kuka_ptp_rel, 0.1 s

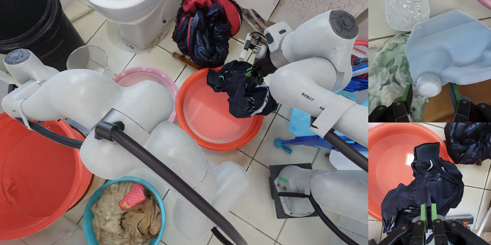R joints 0 -21 28 -143 21 137 -55, 425 28 414, 19 19 -96, 93 -35 12, 10. L joints 39 39 18 -93 6 132 94, 363 821 234, -20 18 -96, -69 -72 1, 65. Camera 102 307 1069, 22 -3 -98, -6 -100 2

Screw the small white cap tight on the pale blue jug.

R: GRIP(0.0)
L: PTP_REL {A1 -0.04, A2 0.05, A3 0.00, A4 0.03, A5 0.05, A6 -0.03, A7 -0.10}
L: GRIP(65.2)
